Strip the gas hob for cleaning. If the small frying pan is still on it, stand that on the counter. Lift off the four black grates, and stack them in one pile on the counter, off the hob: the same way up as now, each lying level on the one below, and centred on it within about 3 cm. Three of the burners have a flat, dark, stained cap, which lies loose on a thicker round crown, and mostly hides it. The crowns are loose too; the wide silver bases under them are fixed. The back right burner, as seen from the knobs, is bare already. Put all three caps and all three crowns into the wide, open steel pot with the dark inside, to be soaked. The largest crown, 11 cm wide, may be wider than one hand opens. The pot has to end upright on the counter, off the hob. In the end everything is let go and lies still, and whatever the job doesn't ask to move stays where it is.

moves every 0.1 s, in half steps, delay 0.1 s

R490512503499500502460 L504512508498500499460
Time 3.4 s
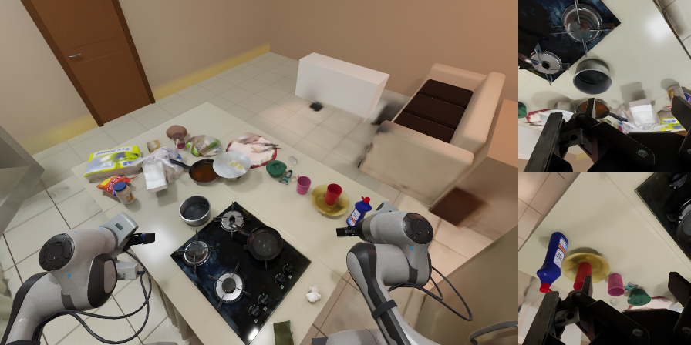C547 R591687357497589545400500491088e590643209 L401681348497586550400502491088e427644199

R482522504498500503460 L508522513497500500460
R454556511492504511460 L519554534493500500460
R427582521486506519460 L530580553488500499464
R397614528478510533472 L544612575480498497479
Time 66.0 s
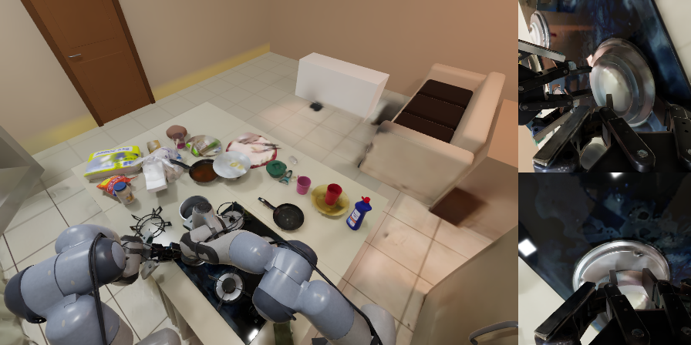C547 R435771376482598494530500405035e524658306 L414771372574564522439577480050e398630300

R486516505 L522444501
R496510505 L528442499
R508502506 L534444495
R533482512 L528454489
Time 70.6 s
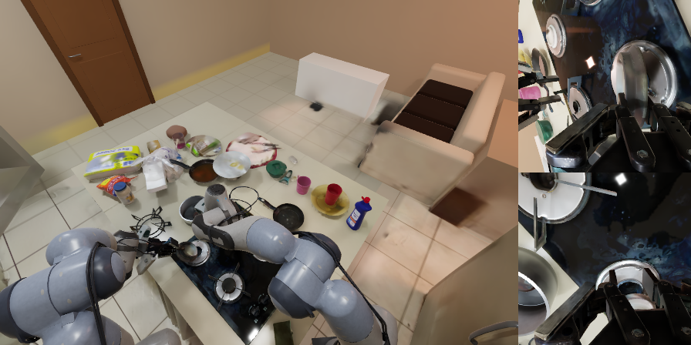C547 R453750387483599499527503404042e538642305 L414756372573565520439576478021e405623289

R708444446494520495539 L487354568499462514490
R709460431495524494527 L510400610493450520490
R707470427496528495515 L525444646490440523490
R701474428498534496500 L538474676488434523490
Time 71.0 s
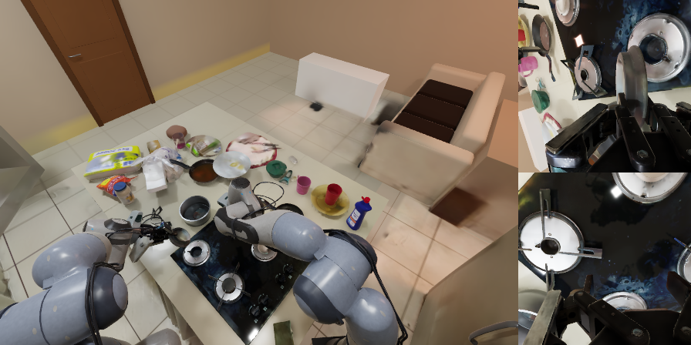C547 R477742387487599499519502402086e550630300 L409738380564571530438571467021e413618278

R698476428498538496500 L544484695487430520490
R695474429498540496500 L541490703485430516490
R693474429497542498500 L531496696483436512490
R635478439497530500500 L519502654489454504490
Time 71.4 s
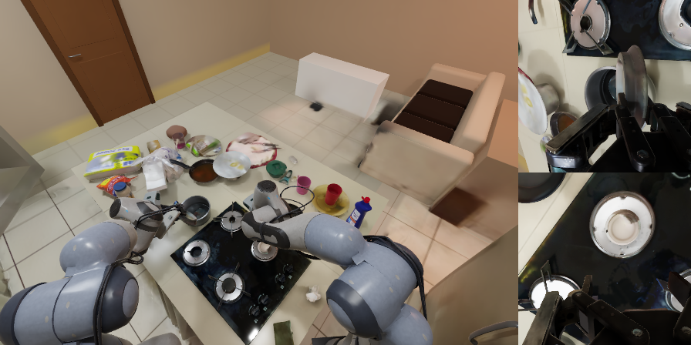C547 R506740383492600501502501400088e566621292 L414734403539582541443557440021e417619281

R633478439497530500500 L513508642492462501490
R639480441498532499500 L508514636493464502490
R663480442497536498500 L509528624493468502490
R679478437496538499500 L517542615496474502490
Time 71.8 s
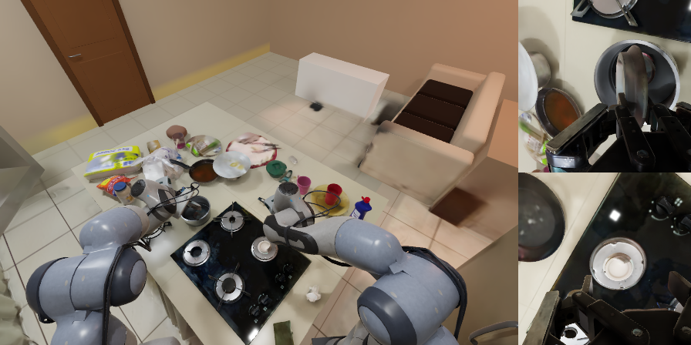C547 R531737379496600503484502401088e582617283 L416735424524588541457548423021e415625296

R686474432496536499500 L518572586498484499490
R682472426494536501500 L512594564501492498490
R665472426494532501500 L508596543504496498490
R650476430496526502500 L506586532
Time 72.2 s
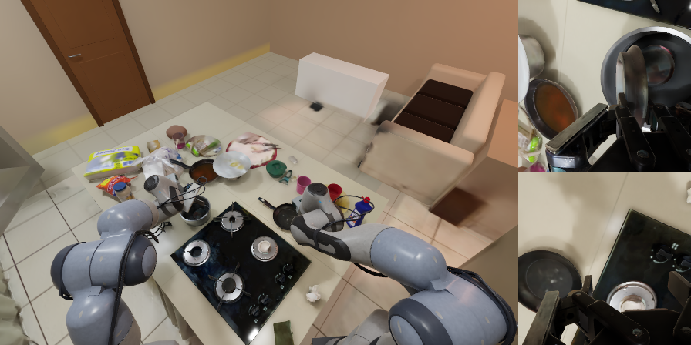C547 R559734375501600502467502406088e594616273 L417746434520589540463545419021e415631307

R621480435496520502500 L511564526505498496490
R596486442498516503500 L515544524505500496490
R563490449496510505500 L513528522506500495490
R539494454496506505500 L512520521506500495490
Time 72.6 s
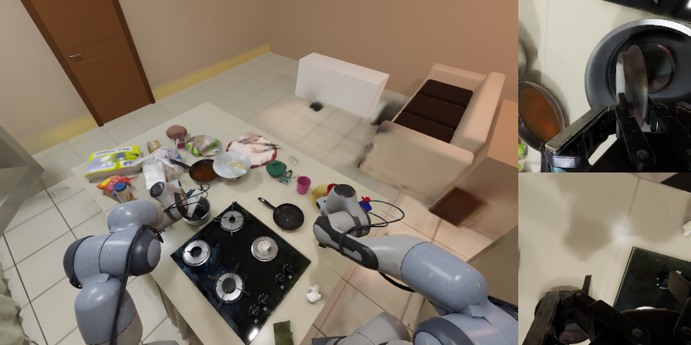C547 R580731371502600502457503410088e601617264 L417757435519590540463544418021e414637314

R517498460496502505500 L512510521506500495490
R505500464 L511508516505500496490
R498500466 L509508514505502496490
R496500465 L510508513505502496490
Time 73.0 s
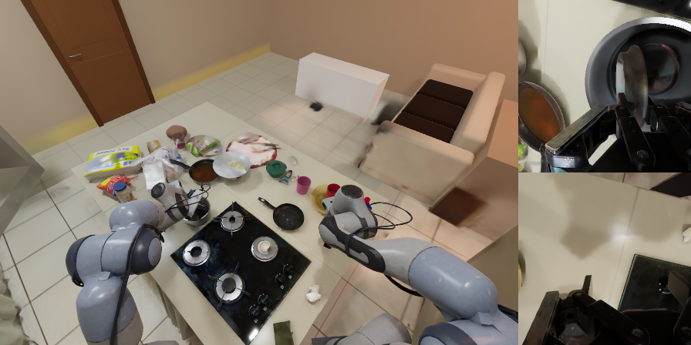C547 R584731370502600502454502411088e602618261 L417758436519589541463545418021e414638315

R495500466 L510506513504500495524
R497498470 L510506513504500495524
R497496480 L509506512504500495524
R498494489 L506504509502500497516
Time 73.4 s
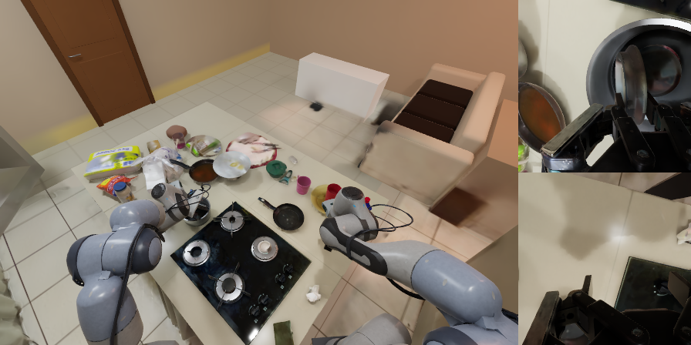C547 R583731367501600500455501411088e604618260 L418759436520589541464546419035e413638316

R498496496 L502500507
L499498504
R499502504 L502494501
R499504504 L501496498
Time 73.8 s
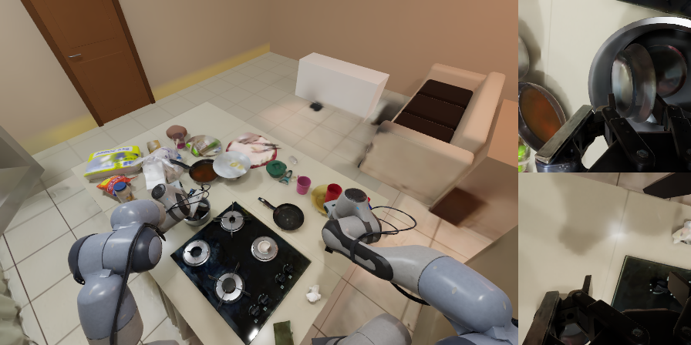C547 R583730365499600501455500411088e606619257 L418760438520588542464547419045e413639317

R499504504 L502498497
R499504504 L502498497
R499504504 L502498497
R499504504 L502498497
R499504504 L498500489
R501504506 L495502484
R501504506 L491504476
R501502506 L487504468
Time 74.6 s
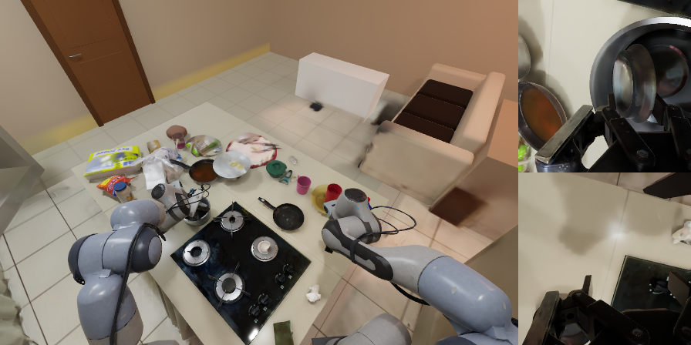C547 R583730365499600501455500411088e605619257 L418760438521588542464547419045e413639317

R501502506 L484504461
R501498506 L484502458
R500498507 L484498455
R501496506 L485494454
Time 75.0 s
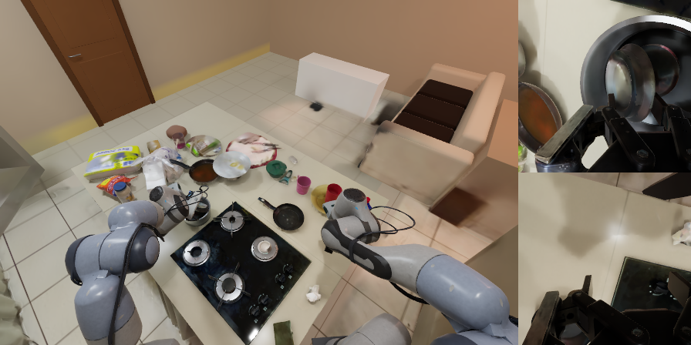C547 R583731365500600500455500411088e605619258 L417761435522588542464547419045e411639316

R499498504 L483490452
L483490452
L485488454
L485490456
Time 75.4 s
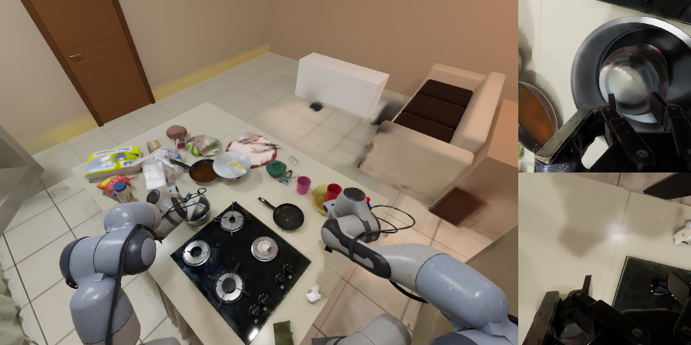C547 R583730366500600500455500411088e605619258 L415761431522588542465547419045e410637314

L490492463
L493494470
L494494475
L494496478
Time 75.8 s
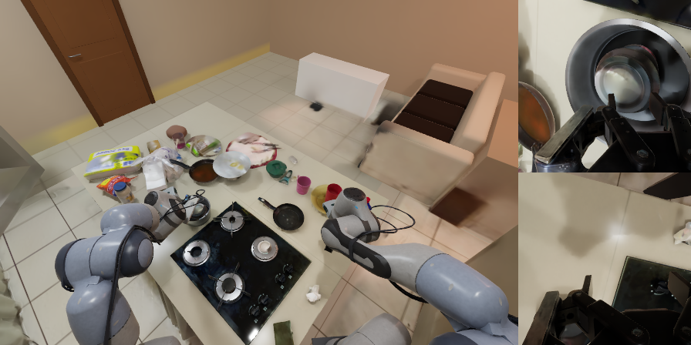C547 R583730366500600500455500411088e605619258 L414761429522588542464547419045e410636312

L494494481
L494494481
L495494484
L497494488
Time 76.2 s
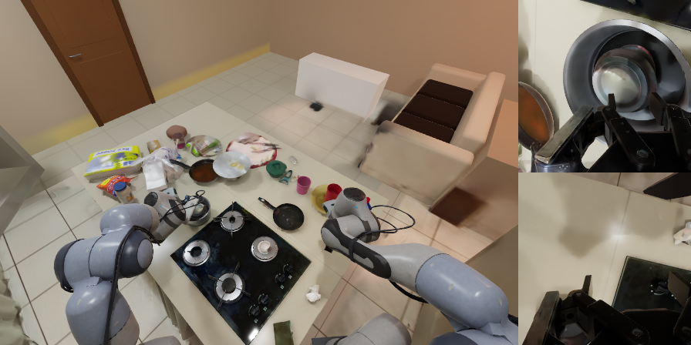C547 R583730366500600500455500411088e605619258 L414761428521588542464547419045e410635312

L499496492
hold
hold
L500504503
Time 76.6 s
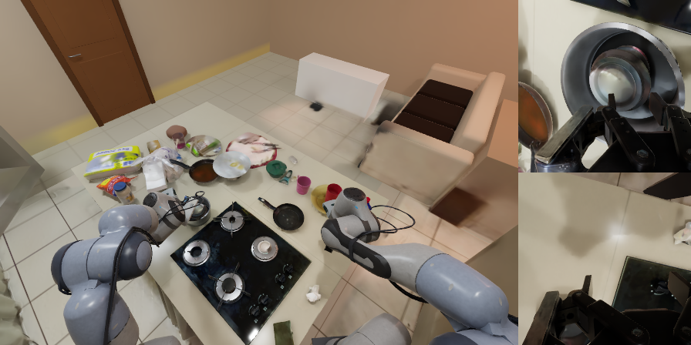C547 R583730366500600500455500411088e605619258 L413760426521588542464547419045e410634310

L499504504
L499504504
L499504504
L501504506
L501504506
L501504506
L501504506
L501490506
L501476506
L502452504
L504430501
L539420482497504500500
L570420463494506501500
